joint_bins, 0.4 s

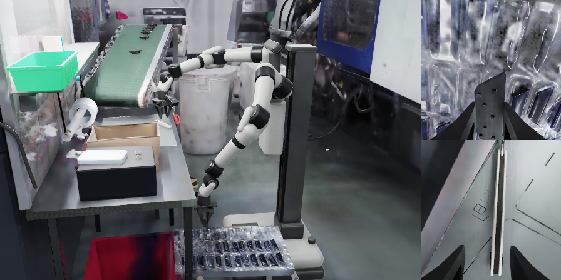R joints -81 29 -70 -74 -3 0 -81, 526 -89 54, -1 0 -100, 82 58 -1, 37. L joints -39 52 -75 -70 -1 14 -38, 357 369 -297, 0 0 -100, -99 -15 0, 21. Camera 479 1862 628, -9 -93 -34, -100 10 0

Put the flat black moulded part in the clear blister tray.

123 126 121 133 134 125 132 106 148 101 151 171 109 112 127 0
